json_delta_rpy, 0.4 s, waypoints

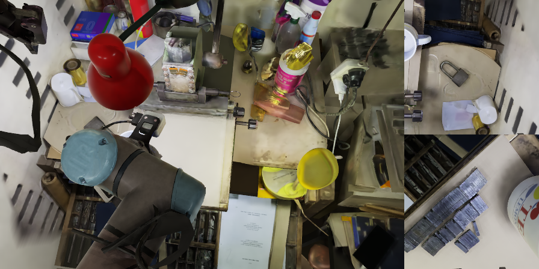R 416 131 237, 36 -14 -92, 64 76 13, 33. L 461 338 549, 29 26 -92, -19 96 21, 60. Camera 171 5 877, 46 6 -88, 13 -99 0

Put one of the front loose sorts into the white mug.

{"right": {"position": {"x": -35.6, "y": -92.4, "z": -18.5}, "rotation": {"roll": 10.1, "pitch": 3.0, "yaw": -33.8}}, "left": {"position": {"x": -0.2, "y": 0.2, "z": 0.1}}}
